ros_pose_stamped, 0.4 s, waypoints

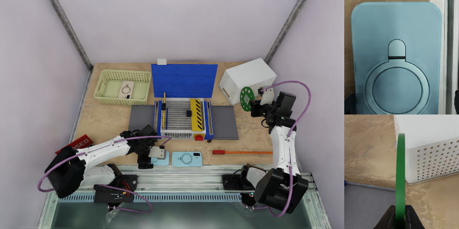R 325 -343 204, 80 19 -57, 16 -98 -9, 6. L 112 136 27, -2 -28 -96, -100 2 2, 86. Camera -166 25 949, 50 1 -87, 0 -100 -1
right_pose: {position: {x: 0.3245, y: -0.3429, z: 0.2039}, orientation: {x: -0.885, y: -0.052, z: -0.456, w: 0.078}}
right_gripper: {position: 0.0058}
left_pose: {position: {x: 0.1123, y: 0.1364, z: 0.0267}, orientation: {x: 0.693, y: -0.706, z: 0.094, w: 0.109}}
left_gripper: {position: 0.0862}

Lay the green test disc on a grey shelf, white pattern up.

right_pose: {position: {x: 0.3068, y: -0.3174, z: 0.2080}, orientation: {x: -0.890, y: 0.082, z: -0.405, w: 0.192}}
right_gripper: {position: 0.0000}
left_pose: {position: {x: 0.1175, y: 0.1331, z: 0.0149}, orientation: {x: 0.690, y: -0.709, z: 0.100, w: 0.104}}
left_gripper: {position: 0.0857}
